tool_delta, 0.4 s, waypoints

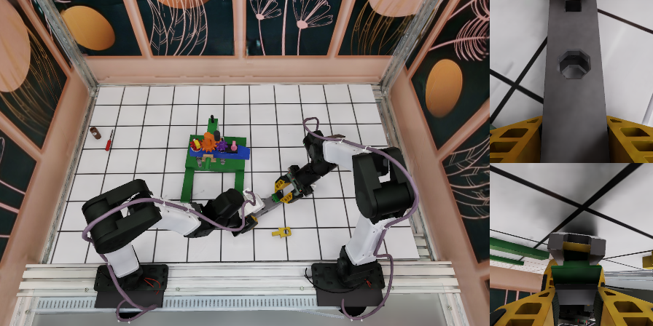R 117 907 403, -68 69 -27, 49 14 -86, 25. L 24 953 355, 61 72 34, 50 -1 -87, 34. Camera 967, 1 87 49, 100 -1 0

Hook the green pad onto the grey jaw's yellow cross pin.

R501500501492503508475 L500500500500500500466
